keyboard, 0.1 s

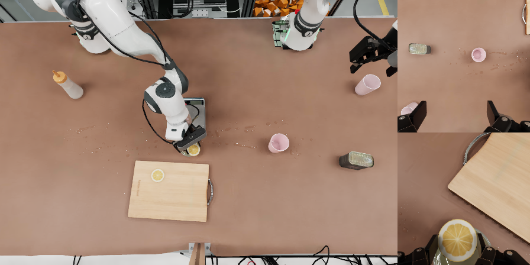R -46 1024 267, 23 91 -35, -84 1 -54, 57. L 418 526 332, 0 100 -3, -99 0 13, 84. Camera 1063, -2 95 32, 100 2 0

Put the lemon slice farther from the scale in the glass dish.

R> s1 x41
